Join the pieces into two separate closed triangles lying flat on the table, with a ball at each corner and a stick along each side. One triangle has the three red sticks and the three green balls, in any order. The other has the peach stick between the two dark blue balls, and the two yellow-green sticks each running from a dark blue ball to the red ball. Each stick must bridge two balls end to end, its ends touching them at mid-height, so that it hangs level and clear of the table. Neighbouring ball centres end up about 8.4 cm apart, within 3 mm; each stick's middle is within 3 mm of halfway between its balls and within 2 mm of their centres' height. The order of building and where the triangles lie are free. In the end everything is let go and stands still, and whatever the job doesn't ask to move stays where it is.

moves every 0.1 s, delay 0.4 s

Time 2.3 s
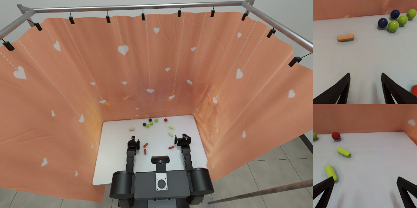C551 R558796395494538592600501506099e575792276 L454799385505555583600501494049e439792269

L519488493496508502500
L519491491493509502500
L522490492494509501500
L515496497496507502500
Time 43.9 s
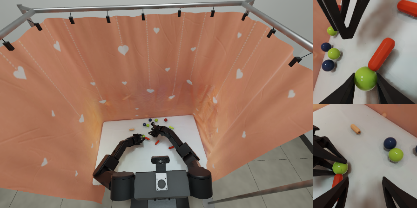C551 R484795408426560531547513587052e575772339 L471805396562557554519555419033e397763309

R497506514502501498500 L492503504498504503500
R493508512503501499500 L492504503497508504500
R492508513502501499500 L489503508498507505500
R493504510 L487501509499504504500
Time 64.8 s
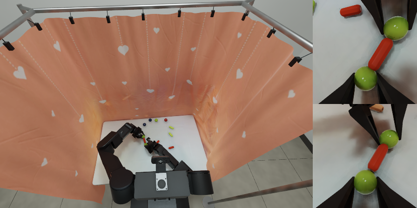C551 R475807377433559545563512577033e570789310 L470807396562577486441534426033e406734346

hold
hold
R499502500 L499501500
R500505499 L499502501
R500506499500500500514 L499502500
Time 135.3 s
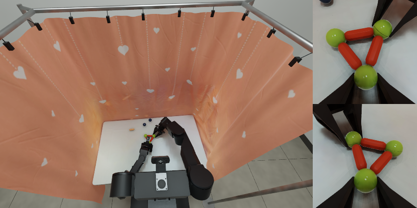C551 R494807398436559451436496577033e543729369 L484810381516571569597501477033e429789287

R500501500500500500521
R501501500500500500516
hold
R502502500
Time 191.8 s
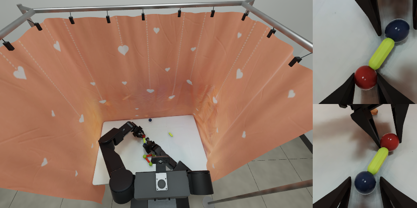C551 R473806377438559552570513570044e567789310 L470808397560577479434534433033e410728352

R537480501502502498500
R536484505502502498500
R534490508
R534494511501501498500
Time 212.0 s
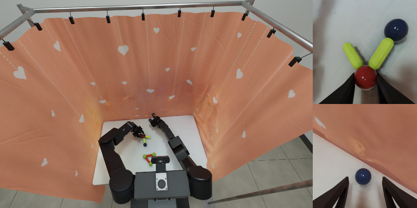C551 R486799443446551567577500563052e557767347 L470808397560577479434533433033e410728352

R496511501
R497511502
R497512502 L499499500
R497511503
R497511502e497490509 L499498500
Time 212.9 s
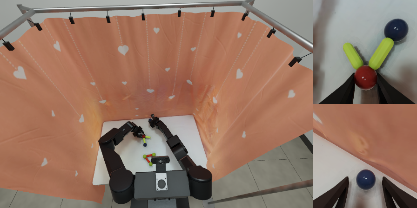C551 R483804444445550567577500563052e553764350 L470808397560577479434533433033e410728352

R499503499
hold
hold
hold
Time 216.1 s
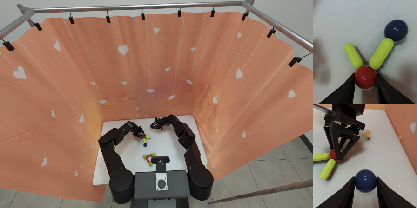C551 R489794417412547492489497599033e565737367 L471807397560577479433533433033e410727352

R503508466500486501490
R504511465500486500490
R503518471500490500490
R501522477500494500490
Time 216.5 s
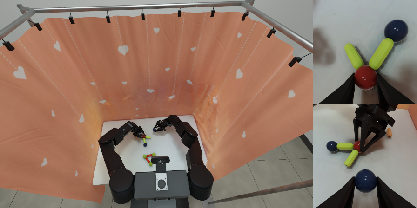C551 R494794408416548476470496595033e568735367 L471807397560577479433533433033e410727352

R499521480499495500490
R499518482498496500490e498506498
R499511488
R498509491
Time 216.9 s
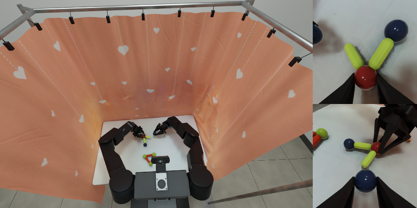C551 R495797399420549464456494590033e570735367 L471807397560577479433533433033e410727352

R496508493
R495510491
R493512489
R495510491
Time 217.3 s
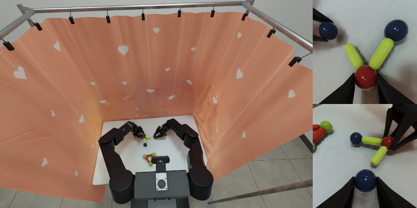C551 R496802395422550461453495588033e569737366 L471807397560577479433533433033e410727352

R498507493
R498505495
R496505496
R495505496
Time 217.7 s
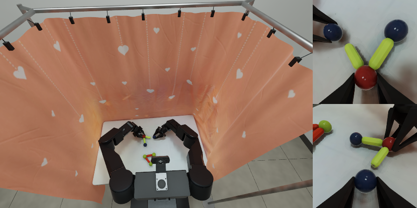C551 R494804394422549461452494588033e568738366 L471807397560577479433533433033e410727352

R493504496
R495504496
R498504496
R499504497
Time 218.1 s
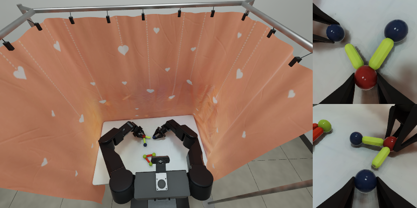C551 R494805393422550461452495588033e568738366 L471807397560577479433533433033e410727352

R500504497
R500504497
R499503496
R499503496
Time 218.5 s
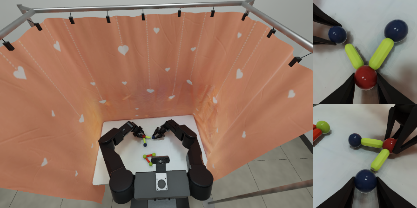C551 R492805393422549461452495588033e566738366 L471807397560577479433533433033e410727352

R499503496
R499501497
hold
hold
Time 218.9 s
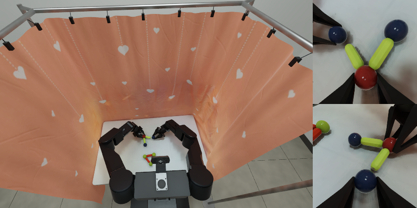C551 R493805393422549461453495588033e566738366 L471807397560577479433533433033e410727352

hold
R500499501 L500497500
R499498501 L500494500
R499498501 L501495501
R500501502 L500497501
R499502502
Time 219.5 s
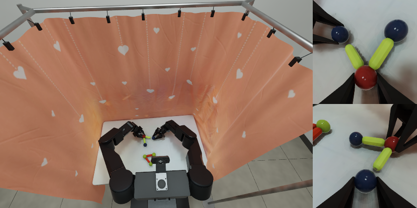C551 R493806393422549461453496588033e566739366 L471807397560577479433533433033e410727352

R498502502
R499502502
R501502503
R502502503
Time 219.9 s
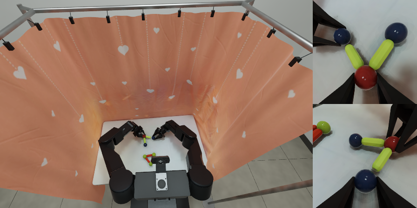C551 R492805392422548460453495588033e566739366 L471806397560577478433533433033e410727352

R502502503
R501501502
R501500502
hold
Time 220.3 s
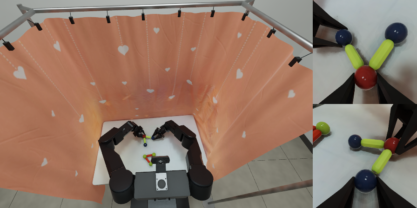C551 R491806392422548460452495588033e565739366 L471806396560577478433533434033e410727352

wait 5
R503501499 L500500500500500499500
R506501499 L500500500501500498500
R506501499
R504497500 L500502498500500497500
R504493501 L502502498500501495500
R503490501 L500503497500501494500
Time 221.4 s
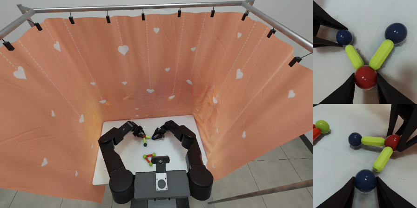C551 R492806393422548460453496588033e565739366 L471806397560577479433534434033e410727352

R503491501 L497506497500501494500
R503490502 L496507497500500493500
R502490502 L496508499500500495500
R501491503 L494508499499499497500
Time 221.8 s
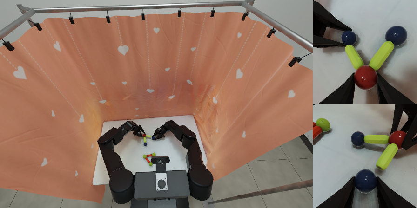C551 R493807392423550460452496588033e565739366 L472804398564574480434539435033e409727351

R500492503 L494508500
R500492503 L494507500
R500493503 L494507500
R501494502 L495507500
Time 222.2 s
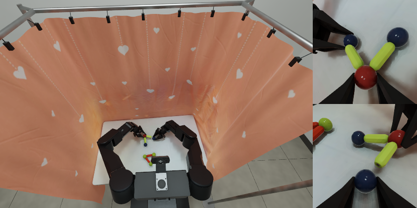C551 R494806392424550460452497587033e567739366 L473804397570568479437546438033e408728350

R501496502 L496506499
R501497501 L498503499
hold
hold
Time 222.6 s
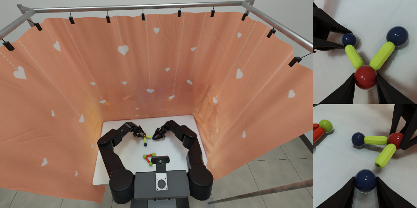C551 R494805392423550460452496588033e567739366 L473804397571568479437546437033e408729350

hold
hold
R500499501
R500497500
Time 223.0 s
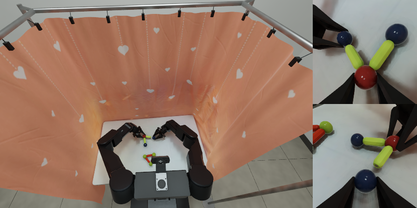C551 R494804392423549460452496588033e568739366 L472805396571568479438545436033e408729350

R500497500
R500497500
R499499501
R498499501
R497500500
R497501500
R497500500
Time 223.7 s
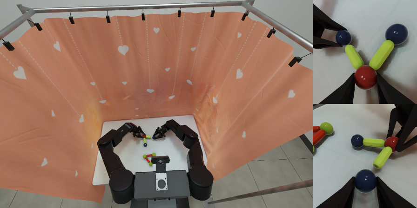C551 R494804392423549460452496588033e569738366 L472805396571568479438545436033e408729350

R498501500
R499502500
R499502500
R499502500
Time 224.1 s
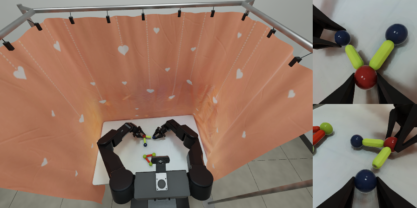C551 R494803393422549460452495588033e569738366 L472805396571568479438545436033e408729350

R498501500
R498501499
R499501500
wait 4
R500500499
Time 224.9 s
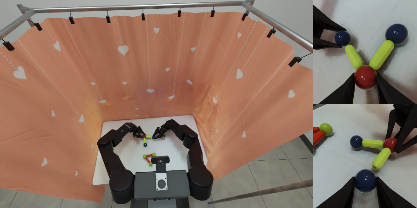C551 R493803393422549460452496588033e568738366 L472805396571568479438545436033e408729350

R500500499
R499500498
R498500499
R497500499
R496500499
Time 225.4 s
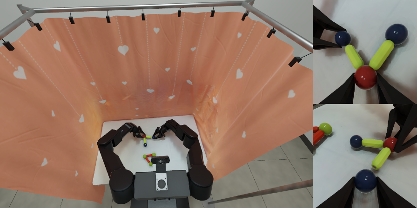C551 R493803393422549460452496588033e568738366 L472805396571568479438545436033e408729350

R497500499
R499501500
hold
hold
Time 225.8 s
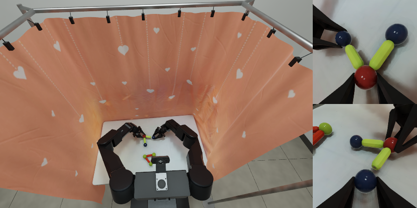C551 R493803393423549460452496588033e568738366 L472805396571568479438545436033e408729350

hold
hold
R499500500
R499500501
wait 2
R500500500
R499500500
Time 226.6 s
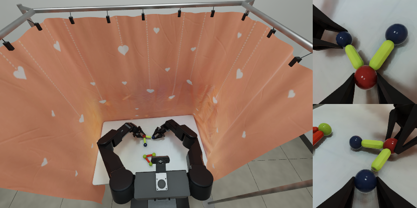C551 R492803393423549460452496588033e567738366 L472805396571568479438545436033e408729350

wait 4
R498499501
R497499501
R497499501
R496499501
R496499501
R495498500
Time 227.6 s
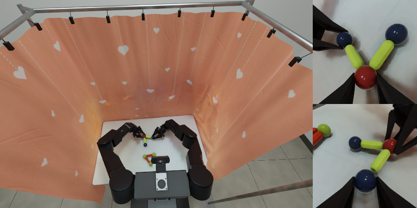C551 R492803393422549460452496588033e567738366 L472805396571568479438545436033e408729350

R496497500
R497498500
R498498500
hold
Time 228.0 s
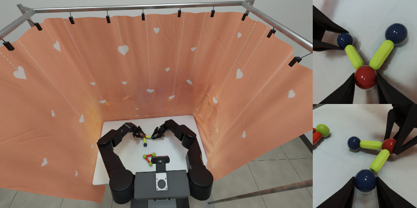C551 R491804393422549460453496588033e566738366 L472805397571568479438545436033e408729350

hold
R501499500
hold
R502502500 L500502500
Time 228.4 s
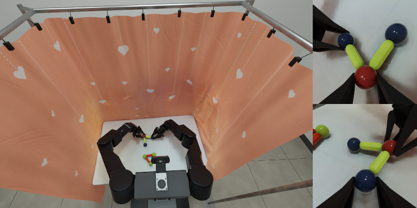C551 R490803393422549460452496588033e565738366 L472805397571568479438545436033e408729350

R502503500500499500490 L500505500
R501503501500498501490 L500507500
R501505502 L498509499
R501507502500499498490 L497509500
R503508502500499498490 L499508500
R504507501 L499506501500500501514
R504506501 L501504501500500501514
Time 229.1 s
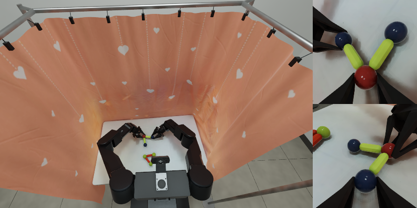C551 R490803393422547459451495587033e564737367 L471806397571567480438546436033e408730349

R505504501 L501502500500500501510
R505504501 L502502500
R505504501 L502502500
R505504501 L502502500
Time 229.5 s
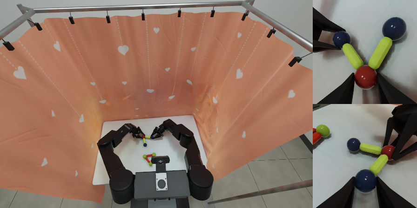C551 R489804393423547457449495586033e560736367 L470808397571568480438546436040e408731349

R504503501 L499489501499499501500
R503502500 L494476502498497501500
R502502500 L488470507497491501500
L484467513497485501500
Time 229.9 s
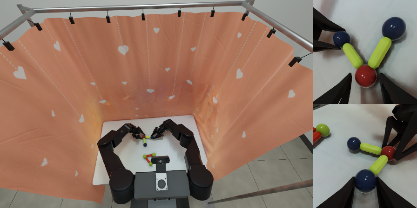C551 R490804393423548457449495586033e560736367 L470808397571568480438546436045e408731349

L476473517496482502500
R501500500 L476479516496482501500
L476483518496482501500
L473487519495482502500
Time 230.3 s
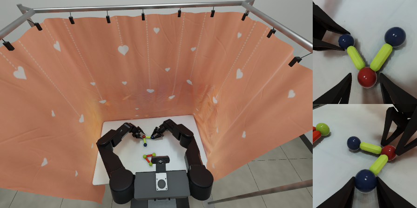C551 R490805393423548458450495586033e560736367 L469804396571568482443539428045e406729349

L469493519494480503500
L468494519494479502500
L467496517494480502500
L466499515493480502500
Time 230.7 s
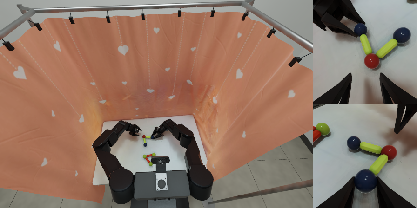C551 R490805393423548458450496586033e560736367 L463798401572569493461531413045e401727345

L467497516493480502500
L467497516494480502500
L467497516494479502500
L467498514493479502500
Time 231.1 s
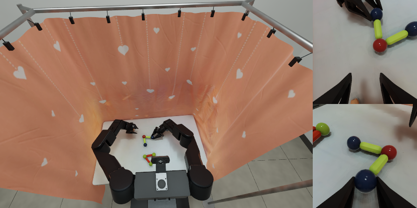C551 R490805393423548458450496586033e560736367 L454797407569572504484521404045e399728343

L466500515493480502500
L469502514494482502500
L479502510496487501500
L488506506497489500500
